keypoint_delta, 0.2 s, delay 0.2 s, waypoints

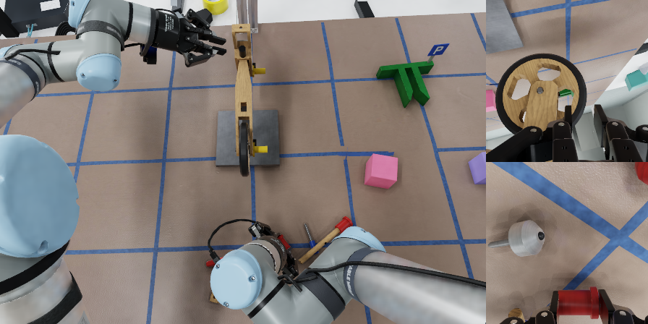R 47 776 135, 28 90 33, -61 -10 79, 39. L -88 599 575, 83 54 16, -3 -24 97, 25. Camera 801, -5 91 41, 100 6 0

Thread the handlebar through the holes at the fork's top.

R501505499476497530524505469 L500500500501502495500500504
